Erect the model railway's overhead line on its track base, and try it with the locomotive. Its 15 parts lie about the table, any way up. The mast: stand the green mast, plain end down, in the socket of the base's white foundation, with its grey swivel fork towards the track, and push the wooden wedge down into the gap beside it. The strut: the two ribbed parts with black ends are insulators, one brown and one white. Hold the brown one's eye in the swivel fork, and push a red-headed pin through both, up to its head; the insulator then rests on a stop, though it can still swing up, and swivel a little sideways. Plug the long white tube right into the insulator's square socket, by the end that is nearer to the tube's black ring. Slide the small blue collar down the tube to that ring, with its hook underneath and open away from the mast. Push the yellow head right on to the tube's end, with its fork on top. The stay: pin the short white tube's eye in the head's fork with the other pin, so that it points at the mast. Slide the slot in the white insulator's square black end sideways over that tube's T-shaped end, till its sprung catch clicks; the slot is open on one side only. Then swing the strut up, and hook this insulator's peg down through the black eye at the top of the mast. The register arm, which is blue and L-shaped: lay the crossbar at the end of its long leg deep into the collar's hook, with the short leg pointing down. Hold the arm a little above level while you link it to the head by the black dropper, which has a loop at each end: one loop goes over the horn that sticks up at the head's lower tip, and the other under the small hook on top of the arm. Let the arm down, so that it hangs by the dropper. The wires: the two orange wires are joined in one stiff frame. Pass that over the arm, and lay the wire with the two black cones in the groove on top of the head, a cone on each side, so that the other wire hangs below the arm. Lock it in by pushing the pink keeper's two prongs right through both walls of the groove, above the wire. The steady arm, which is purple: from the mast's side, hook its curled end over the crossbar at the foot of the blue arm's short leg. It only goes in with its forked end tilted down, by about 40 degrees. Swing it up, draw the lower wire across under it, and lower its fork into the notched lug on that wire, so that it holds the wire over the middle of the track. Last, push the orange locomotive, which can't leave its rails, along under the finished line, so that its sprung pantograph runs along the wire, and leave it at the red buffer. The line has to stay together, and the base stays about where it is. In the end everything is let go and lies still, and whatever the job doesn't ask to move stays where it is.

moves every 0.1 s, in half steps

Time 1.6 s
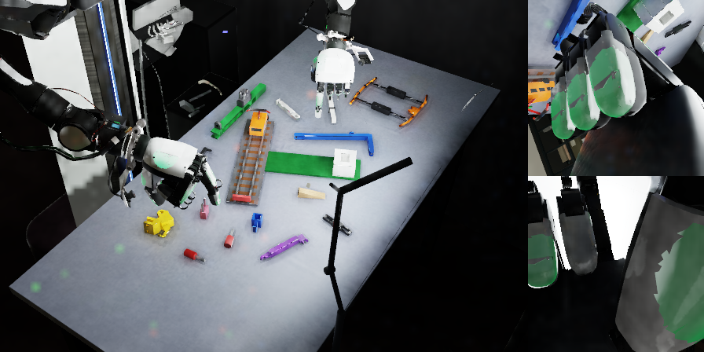C545 R461716454531591528406524525095 L535743571450585518501521402095

R491488525504500496460
R479476550505500491460
R471470567505498489460
R479478545503498494471
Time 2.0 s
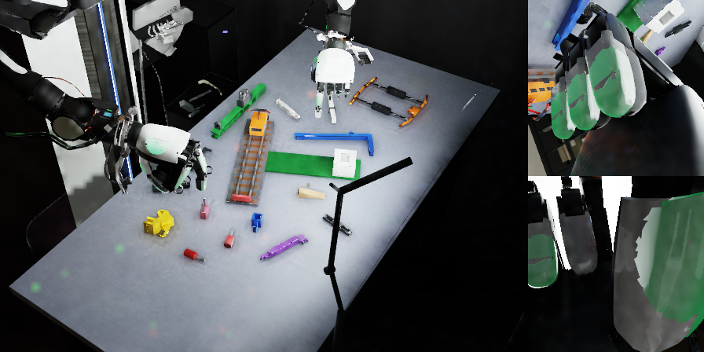C545 R458713463535588532407528526053 L535743571450585518501521402095

R479478545506502495483
R475476553508504495493
R473472569509504493500
R481482548506502495500
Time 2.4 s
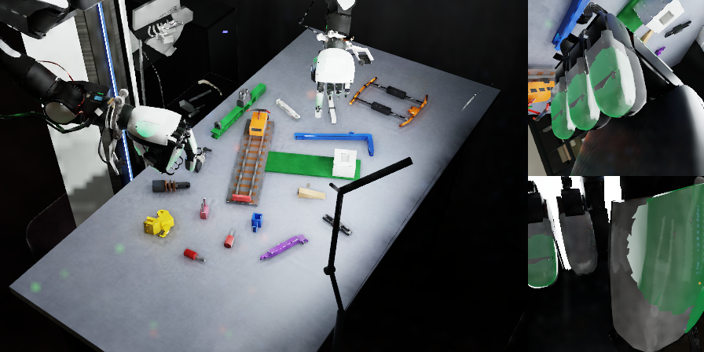C545 R455709473539585536409529529041 L535743571450585518501521402095

R479488549510506499500
R476490557514510500500
R471490571518510500500
R476500579525508505500
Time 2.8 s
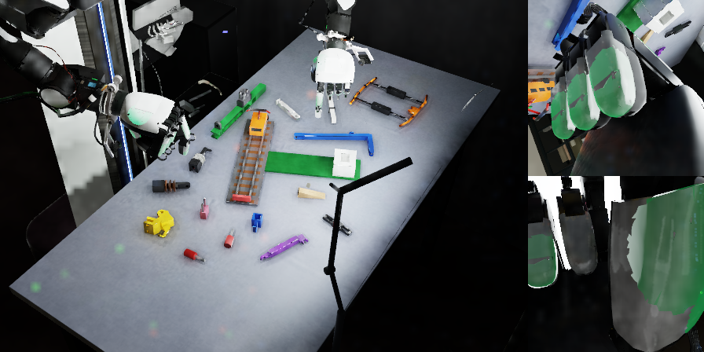C545 R450708483541581542411525539041 L535743571450585518501521402095

R480510579529508509500
R488508560523504506500
R494514559523500508500
R497520563529498511500
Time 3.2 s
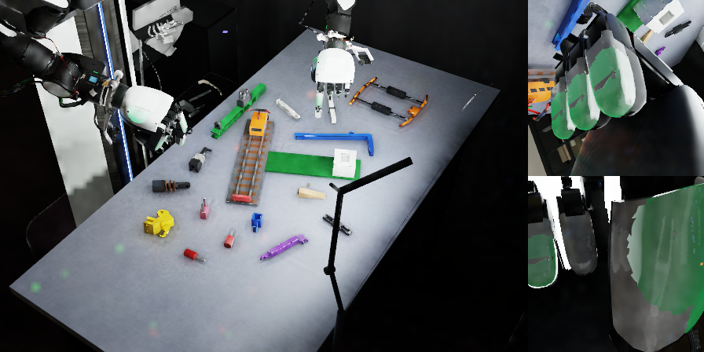C545 R448710494539575554412513545041 L535743571450585518501521402095

R502514554523496508500
R510514557523492506500
R521514564527490505500
R518514554523490504500
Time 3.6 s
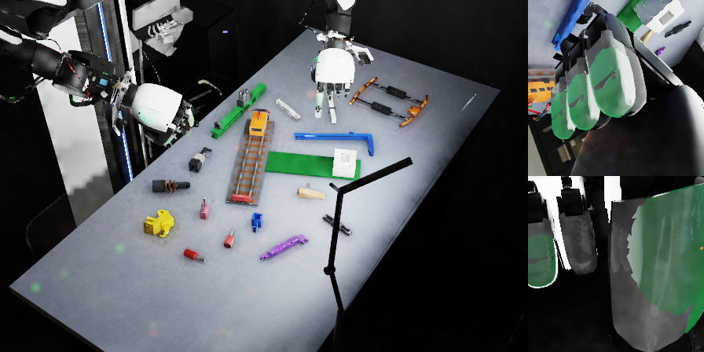C545 R450713506533566568410501543041 L535743571450585518501521402095

R526510554520486500500
R536510554518486498500
R545510560520486498500
R551510563515486494500
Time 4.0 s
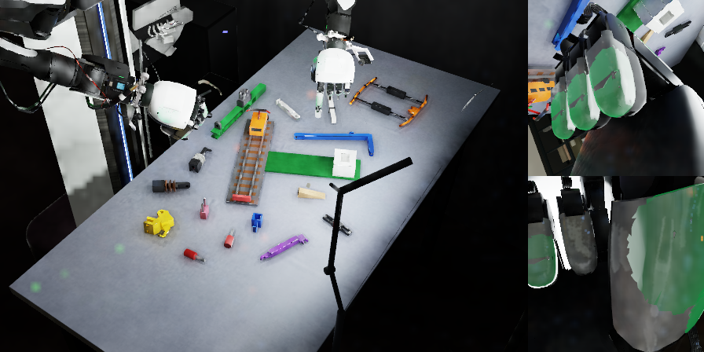C545 R457715516528557577407498536041 L535743571450585518501521402095

R555512561511488493500
R559512562509490491500
R539508544508494495500
R537514544504496496500
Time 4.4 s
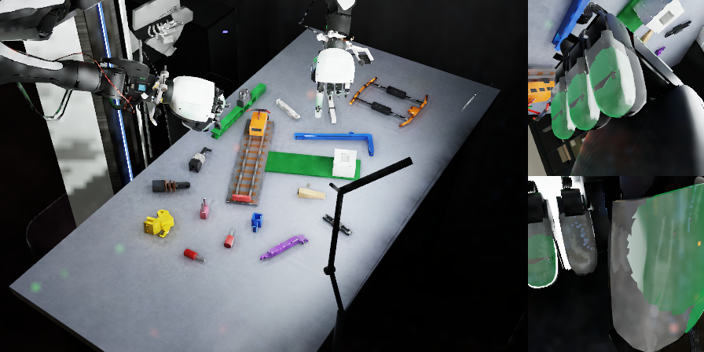C545 R465717525526552581405500531041 L535743571450585518501521402095

R545522543501500494500
R554526555501500492500
R535520543
R529526545500502498500
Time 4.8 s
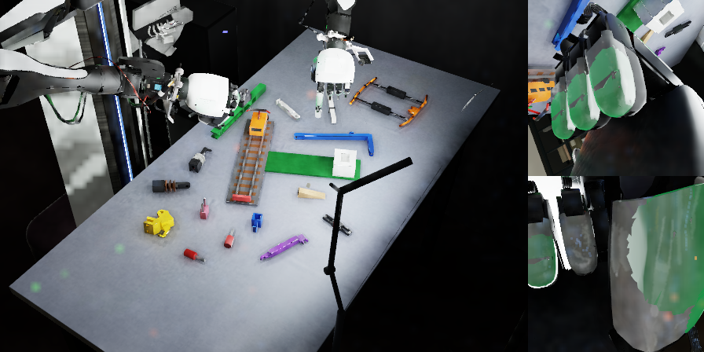C545 R473720533529552581405504531041 L535743571450585518501521402095

R533538545496508500500
R540544556494510499500
R525528550
R511534551496506502500
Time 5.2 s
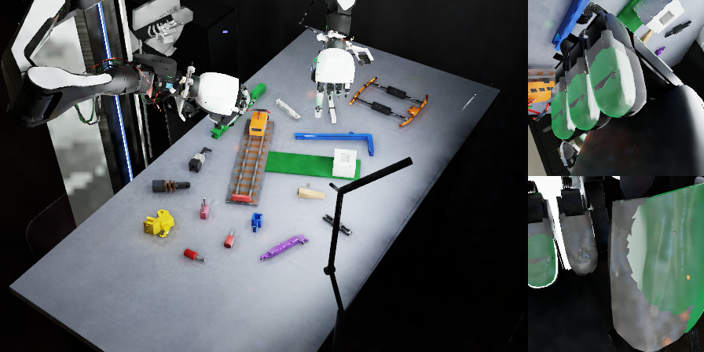C545 R479726540533555577407506536041 L535743571450585518501521402095

R505548548491512507500
R504560556489516509500
R491558567487512509500
R477556565485512512500
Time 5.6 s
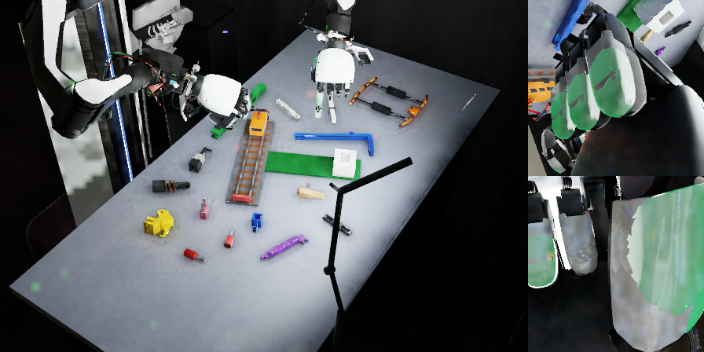C545 R478737547537565566411505545041 L535743571450585518501521402095

R472550559487510513500
R481534544493506509500
R487528534496504504500
R488528521494506505500
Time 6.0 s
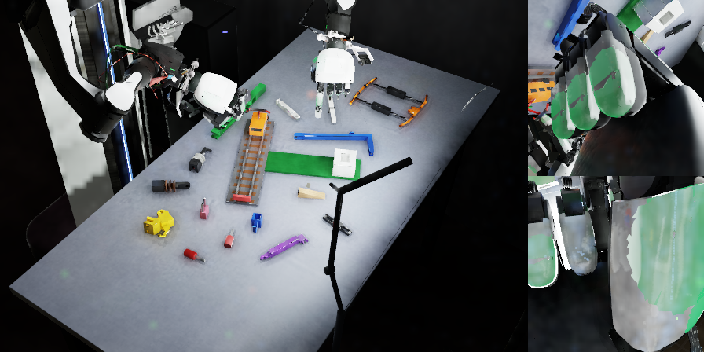C545 R474744554536571561413502549041 L535743571450585518501521402095

R488530515494506505500
R490524517496504504500
R491522511
R495518509496502502500
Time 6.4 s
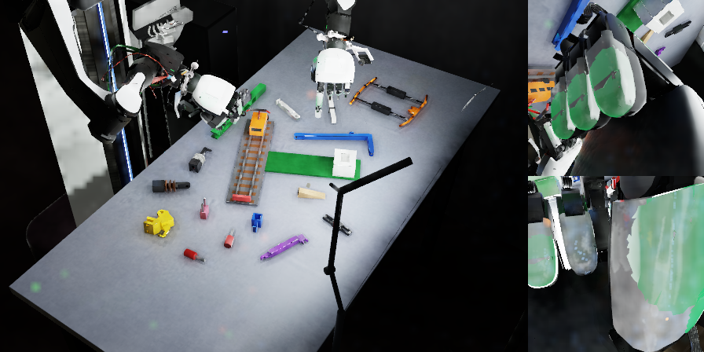C545 R472748557535573558414501550041 L535743571450585518501521402095

R494516505
R497514506496502502500
R494514505
R494514505496504502500
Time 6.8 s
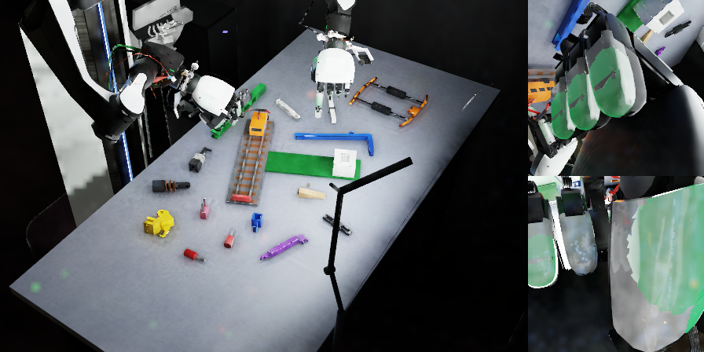C545 R471750559534575557414500551041 L535743571450585518501521402095

R496510502
R500504500
hold
R502502496
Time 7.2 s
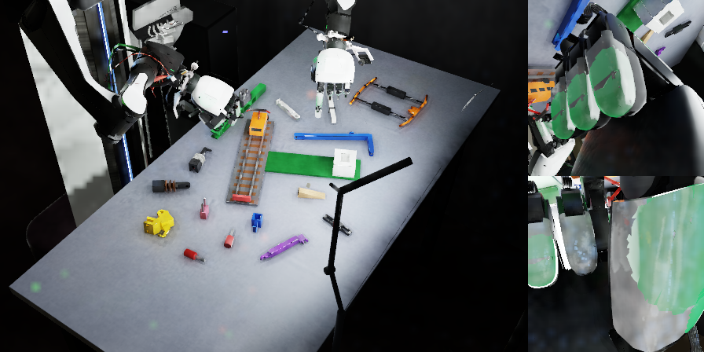C545 R471751559534576556414500552041 L535743571450585518501521402095

R502502496
R502502496
R500502496
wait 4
R502510502
R505518506
R505522506
R503520510
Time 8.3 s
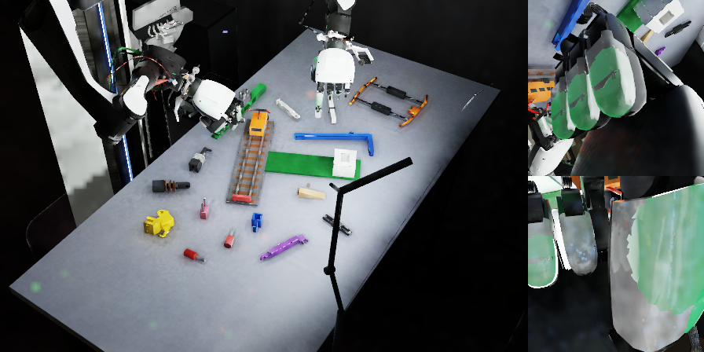C545 R472754559534576555415501553041 L535743571450585518501521402095

R503516508
R503512508
R503512508
R503514508
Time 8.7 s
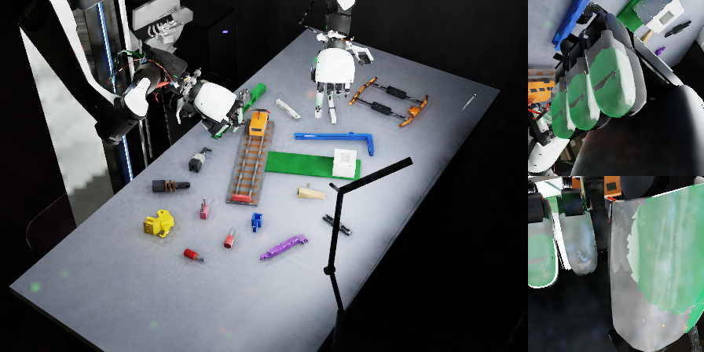C545 R472757560534576555415501553041 L535743571450585518501521402095

R503512506
R500506504
R500502504
R500502504
R500502504
R500502504
R500502504
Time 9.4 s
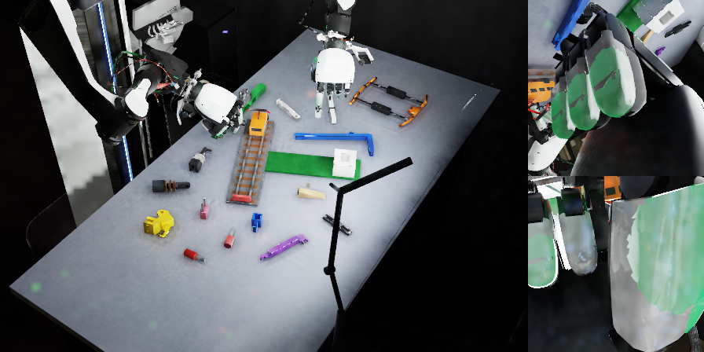C545 R472757560535576555415501552041 L535743571450585518501521402095

hold
hold
hold
R500504502502498500470
R500506502502498500470
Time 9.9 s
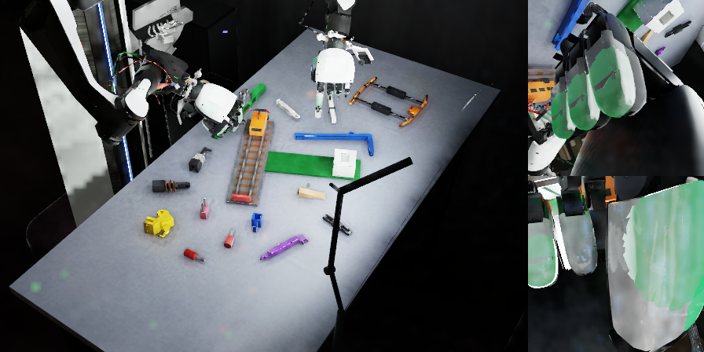C545 R472758562534575557414500551025 L535743571450585518501521402095

R500506496500500500480
R499504490
R499504490
R499504490
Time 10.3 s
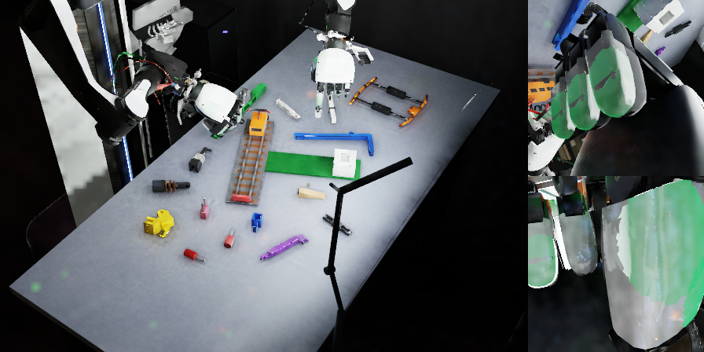C545 R472758562534575557414500551017 L535743571450585518501521402095

R499502490498502500505
R499502490
R499502490
R499502492
R499502492
R499502494
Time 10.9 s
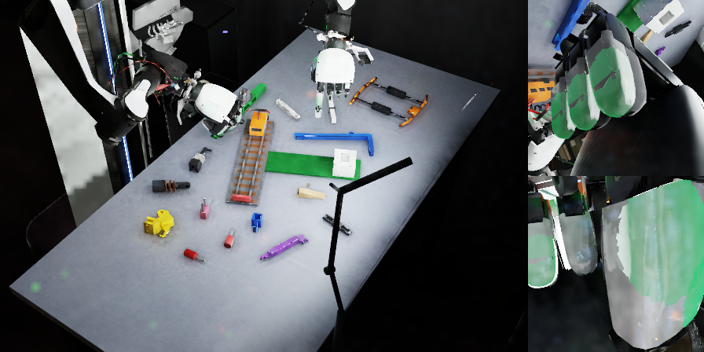C545 R472758562534574557414500551017 L535743571450585518501521402095

R499502494
R499502494
R499502494
R500502496
R500502496
R500502496
R500502496
R500502496
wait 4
R499476494
R499452492
R513434474502490498500
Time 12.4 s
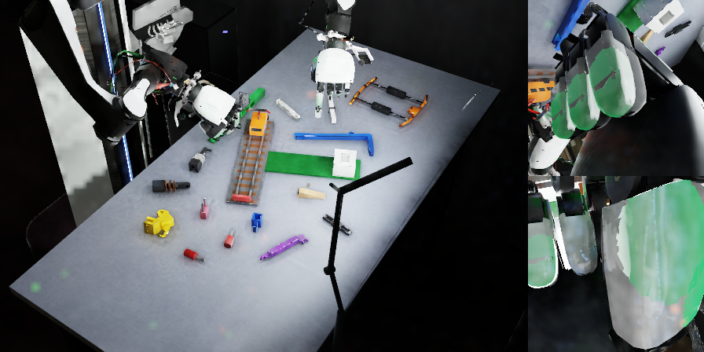C545 R471757556531579553415499553017 L535743571450585518501521402095

R527424471510476495500
R529438473511474493500
R520460476510480495500
R509476489508484497500
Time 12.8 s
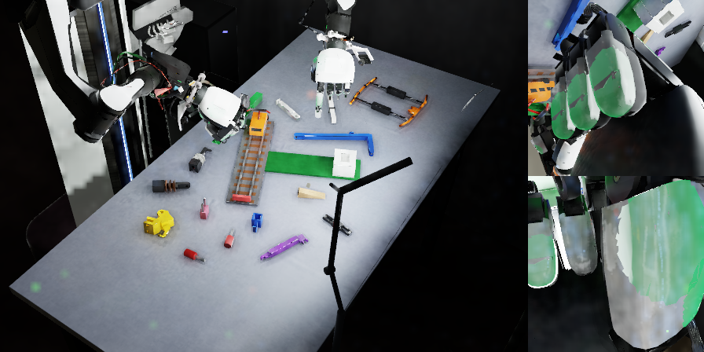C545 R474751547525579557410497544017 L535743571450585518501521402095

R507478505510484495500
R507476513510486495500
R508476517510486495500
R508476517510486495500
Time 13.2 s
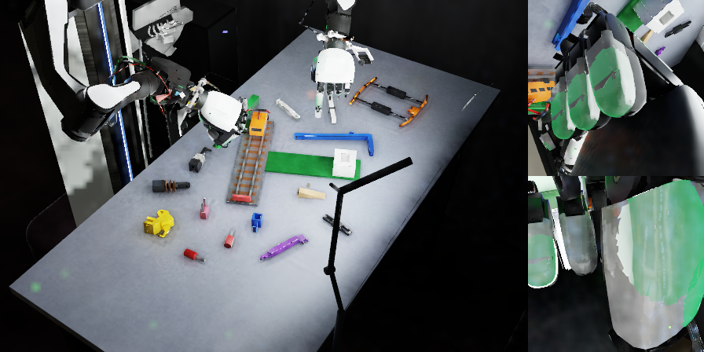C545 R474751543521578559408496539017 L535743571450585518501521402095

R508476517510486495500
R506478519510488495500
R507478525510490495500
R505478532509492493500
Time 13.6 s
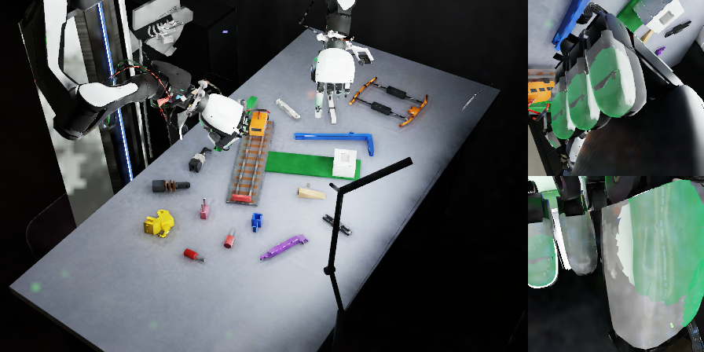C545 R474750541520578559407495537017 L535743571450585518501521402095

R506478536509492493500
R504480536510492495500
R504480536508492495500
R503484528506494495500
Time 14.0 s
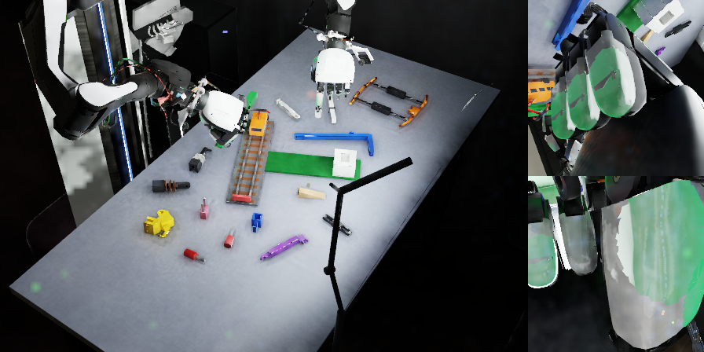C545 R475749543520576561406496535017 L535743571450585518501521402095

R502490520504496498500
R499496510
R500498504
hold
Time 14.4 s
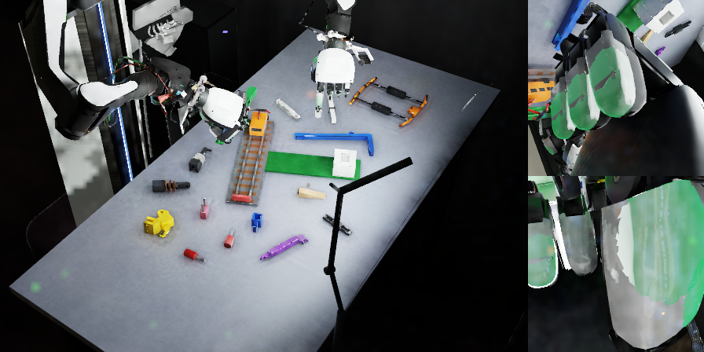C545 R475748545519575563406496533017 L535743571450585518501521402095

hold
R492480481497494490500 L485504494505496510500
R482460460494486483500 L473506489508494519500
R474456444492486483500 L470510483508496521500
R471452439488486483500 L465510478511494523500
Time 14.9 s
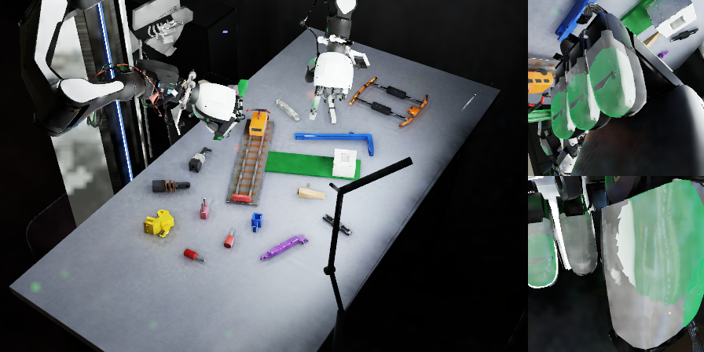C545 R473740541522575563403508524017 L530744570439576520503527404095

R470444443486484481500 L461510476513494525500
R475452458488486485500 L469508477508496519500
R472450465488484485500 L469506477510494519500
R473442469486480481500 L463504476515490525500
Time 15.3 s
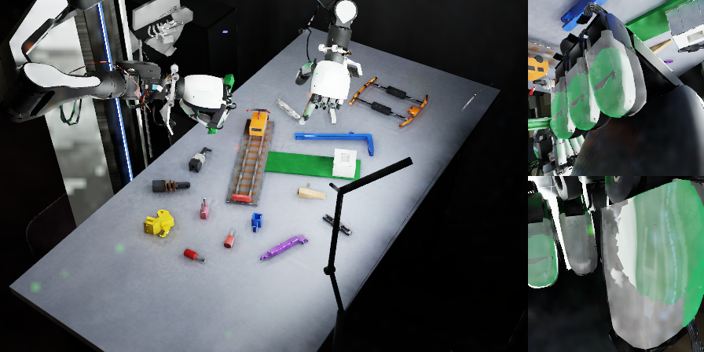C545 R469730535524576561403523509017 L524744567426564521505536407095

R477458474489488487500 L476504480510494515500
R479458474487488487500 L473502475512494517500
R480446482482482482500 L467498469519488524500
R478438486478476478500 L466498461521486524500
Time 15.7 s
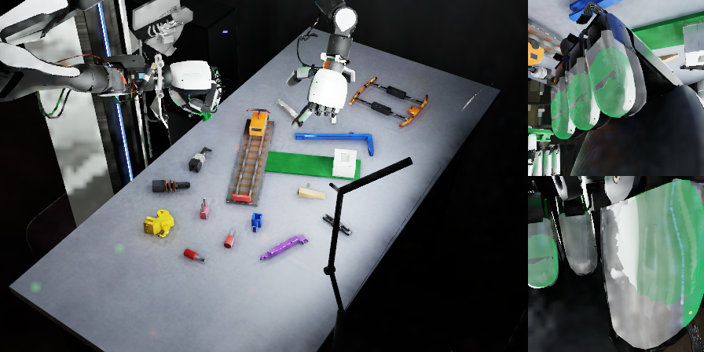C545 R465719534525578557407535492017 L518743563415549519508548412095

R480440484480478478500 L463498458520486522500
R484448484478480480500 L477500470509494513500
R488452481476482480500 L490504485
R494456481476482478500 L497502494
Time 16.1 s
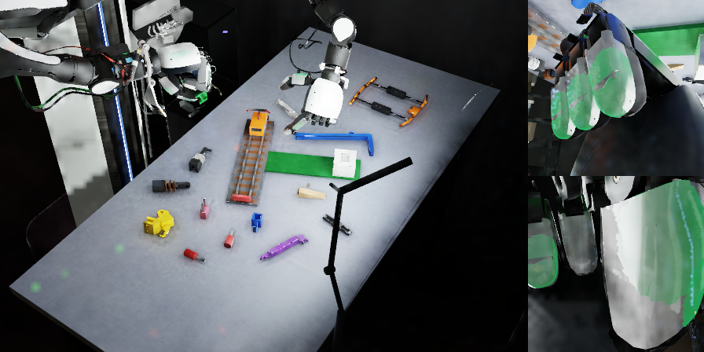C545 R462709534527582551416546470017 L514743558410541518507553416095

R500458478476482478500
R509464473476484478500
R515464470473484477500
R524468463473486475500
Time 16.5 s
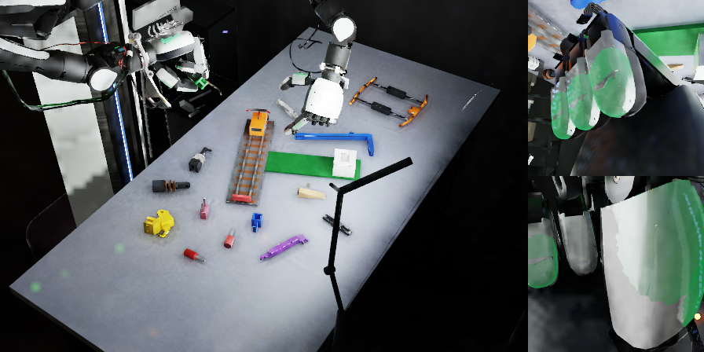C545 R462702533532585541431551449016 L514743558410541518507553416095

R532468458473486475500
R541470453475488476500
R549470449475488474500
R558474443475488474500
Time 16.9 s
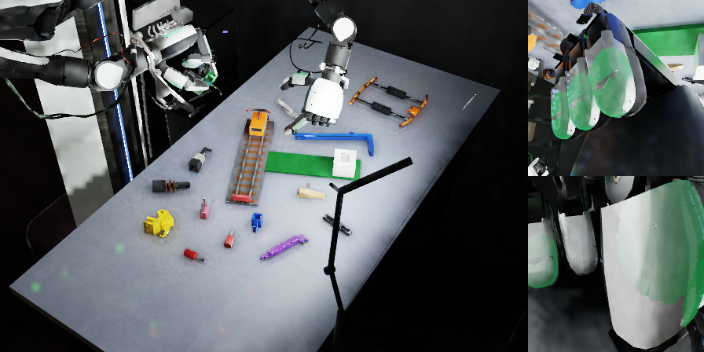C545 R469697526542586530446550432016 L514743558410541518507553416095

R564476443475488476500
R550482458484494484500
R552486460486496485500
R558488462482492486500
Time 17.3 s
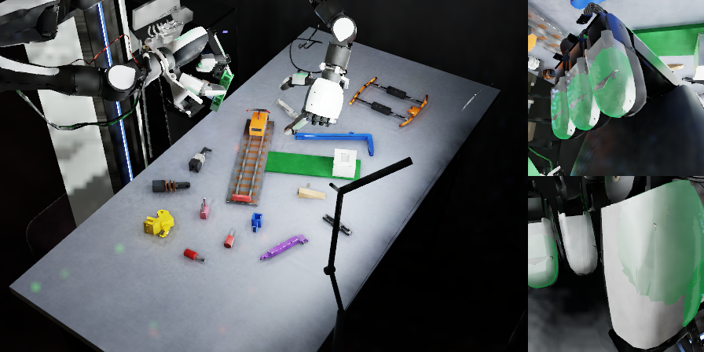C545 R479694518550584521456545422016 L514743558410541518507553416095

R560486461482492486500
R568488459483494488500
R570492462481494488500
R576492462480494486500
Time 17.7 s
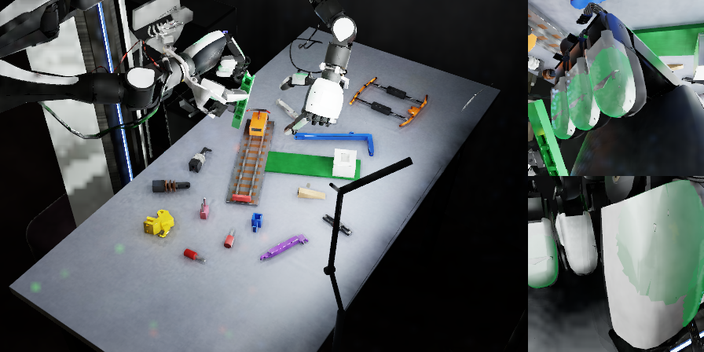C545 R491692511556582511464537414016 L514743558410541518507553416095

R552494474489496491500
R554496482489496493500
R565496483485494494500
R580494481483494490500
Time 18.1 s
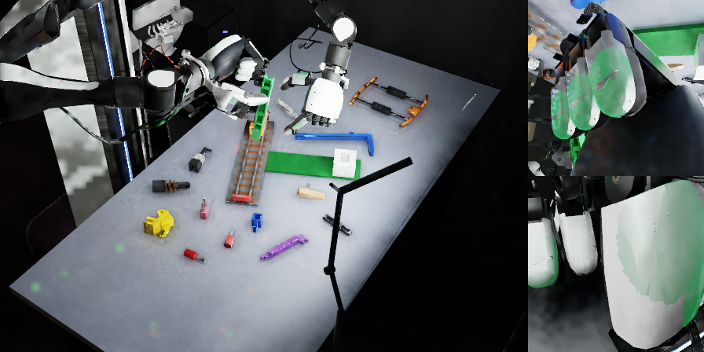C545 R501692507560580505469529410016 L514743558410541518507553416095

R557494484489496493500
R558496494489496495500
R568498499487492493500
R582496499483492492500
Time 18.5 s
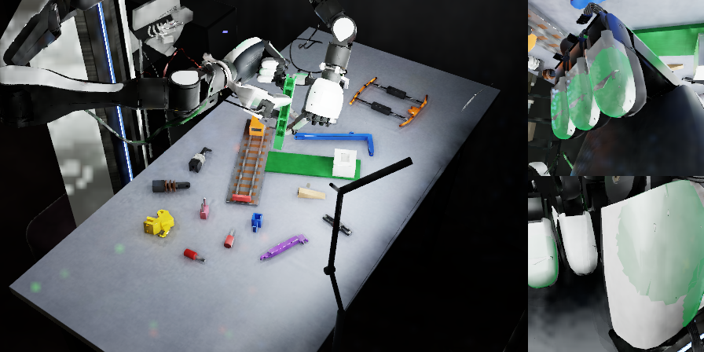C545 R513692506563578500474521406016 L514743558410541518507553416095

R558498500489496493500
R557498510491494495500
R566500517489492495500
R581500520485492492500
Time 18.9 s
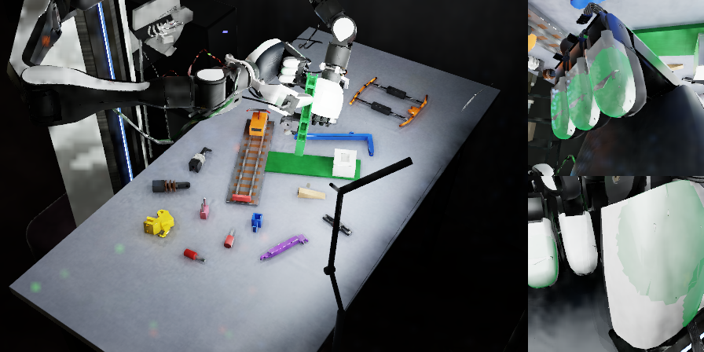C545 R524693507565575496478513403016 L514743558410541518507553416095

R558496516491494493500
R555500524491492495500
R560502532489490495500
R568504535487492493500
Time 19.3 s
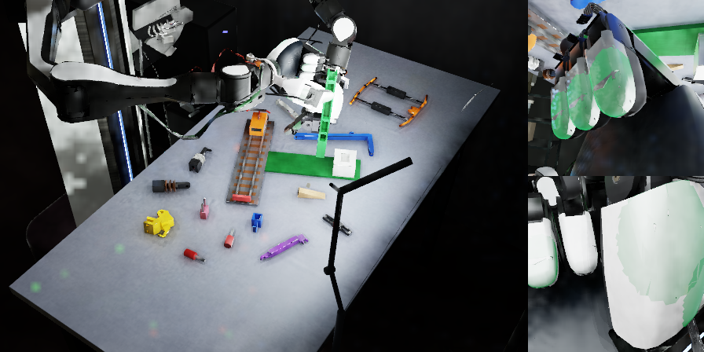C545 R534693511568573493484506402016 L514743558410541518507553416095

R553500528491494495500
R539508526496494496500
R530514521496496496500
R526518513496498498500
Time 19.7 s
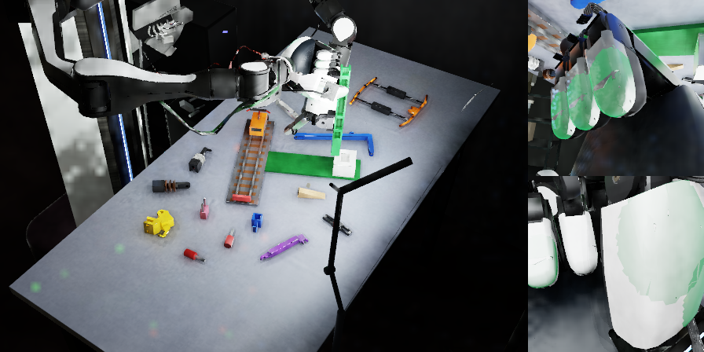C545 R541695516570571493488502401016 L514743558410541518507553416095

R521516512496498498500
R519510510
R515508508498498498500
R515508506
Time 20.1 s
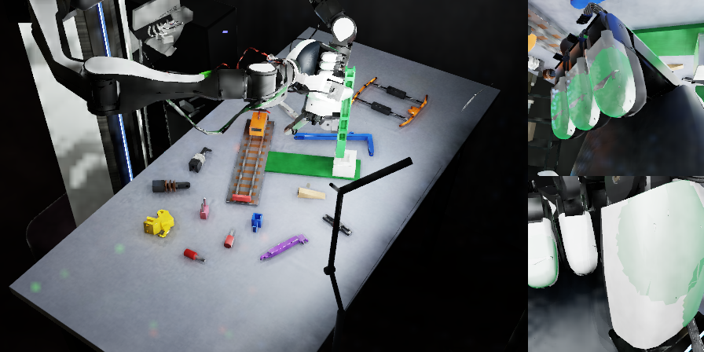C545 R544698519570571493490500401016 L514743558410541518507553416095

R515508504498500498500
R515508504498500498500
R510506503
R508502499
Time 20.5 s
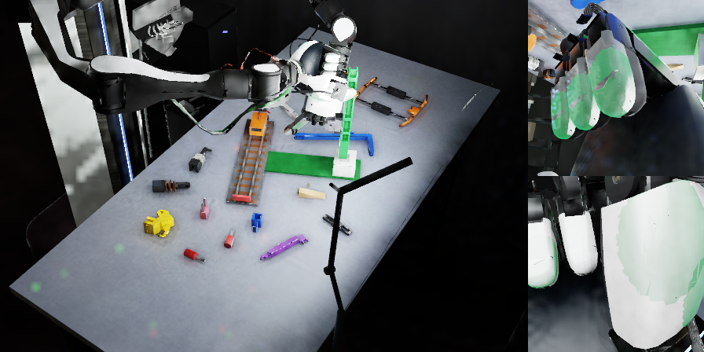C545 R545699520570571492490499400016 L514743558410541518507553416095

R504500498
R504498496
R504498496
R504498496
R503498494
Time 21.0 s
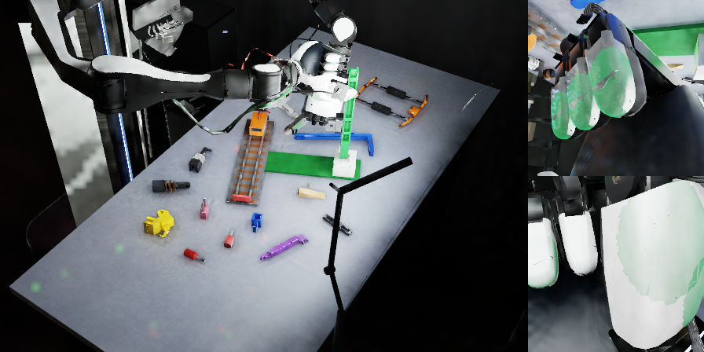C545 R546700520571570492490499400016 L514743558410541518507553416095

R502498496
hold
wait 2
R504502500502498500500
R508504503506498499500
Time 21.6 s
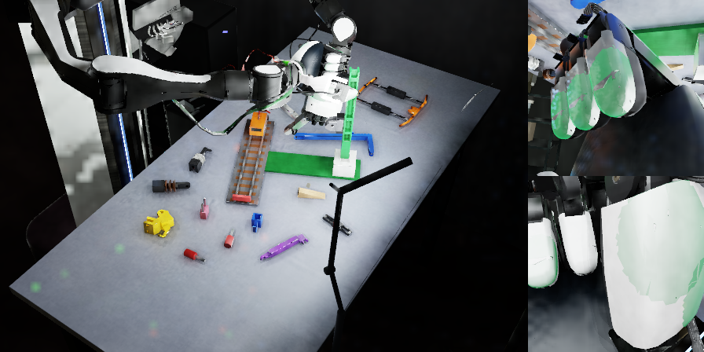C545 R546699520571570493490500400016 L514743558410541518507553416095

R506506501
R502504504
hold
hold
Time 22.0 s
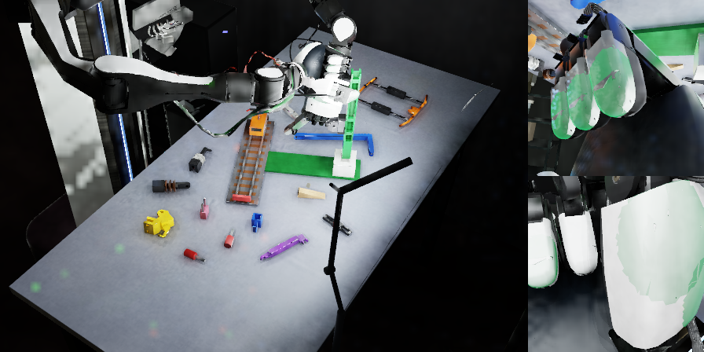C545 R547700520571570494490501400016 L514743558410541518507553416095

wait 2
R506498501500500504500
R514496499501500510500
R520494498501500510500
R522494498501500510500
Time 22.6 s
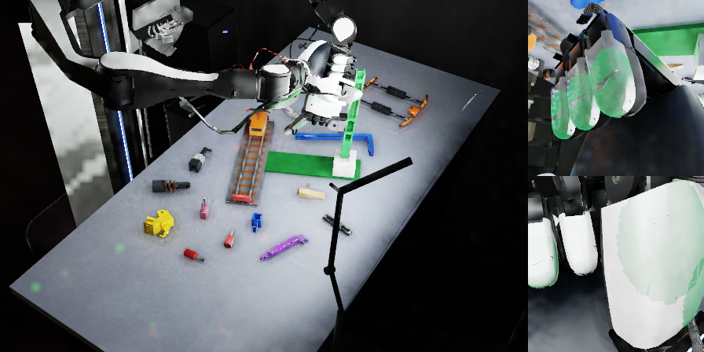C545 R549700520566575495490502400016 L514743558410541518507553416095

R514504500501500506500
R506510503
R500512504
R498510502
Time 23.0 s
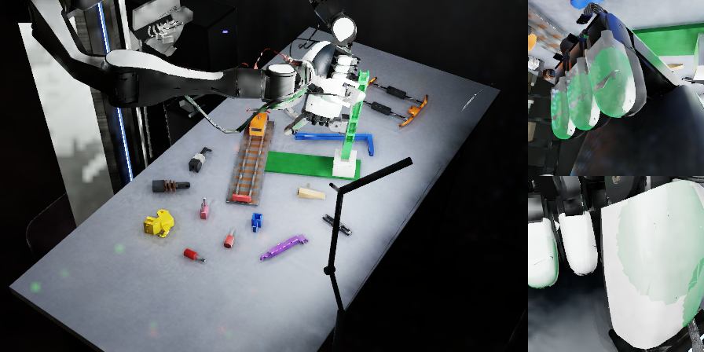C545 R550701520565576495490502400016 L514743558410541518507553416095

R500504502
R504502500
R506502499
R504502502
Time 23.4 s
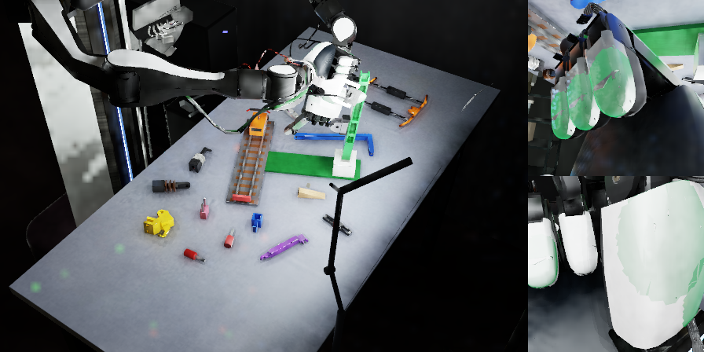C545 R551701520565576495490502400016 L514743558410541518507553416095

R500502500
R498504500
R492506503500500496500
R488508503499500494500
